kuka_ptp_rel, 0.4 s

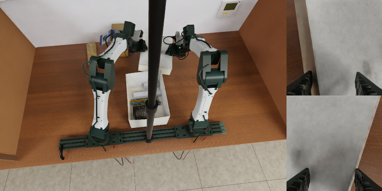R joints -2 114 86 -34 -27 6, 480 -184 138, 45 44 -78, 10 -89 -44, 51. L joints -21 129 113 -37 22 -13, 517 -16 158, 39 -55 -74, -36 -83 42, 50. Camera -190 34 890, 46 -3 -89, -9 -100 -2

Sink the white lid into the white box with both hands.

R: PTP_REL {A1 -0.23, A2 -1.51, A3 8.35, A4 -9.08, A5 -0.33, A6 0.14}
R: GRIP(50.3)
L: PTP_REL {A1 -0.19, A2 0.44, A3 10.75, A4 -9.95, A5 -0.03, A6 -0.11}
L: GRIP(49.9)
